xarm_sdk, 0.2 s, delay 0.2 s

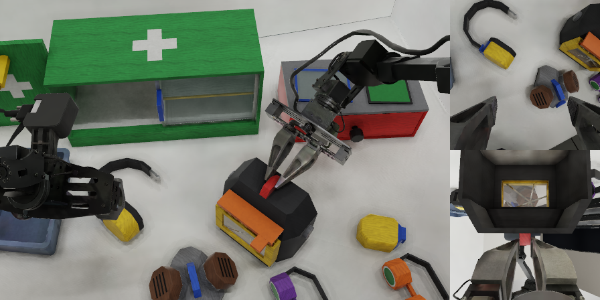R 282 -50 152, -64 64 -43, -70 -71 -1, 14. L 208 211 248, 33 -28 -90, -24 -95 20, 70. Camera -104 59 826, 55 -4 -83, -7 -100 0
right.set_servo_cartesian([282.2, -49.6, 151.5, -178.7, 64.8, -43.3])
right.set_gripper_position(167)
left.set_servo_cartesian([208.4, 210.6, 247.7, 167.4, -22.5, -9.4])
left.set_gripper_position(850)

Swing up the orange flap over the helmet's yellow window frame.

right.set_servo_cartesian([282.9, -48.7, 152.4, -178.4, 65.0, -43.3])
right.set_gripper_position(415)
left.set_servo_cartesian([208.4, 210.9, 247.6, 167.5, -22.4, -9.4])
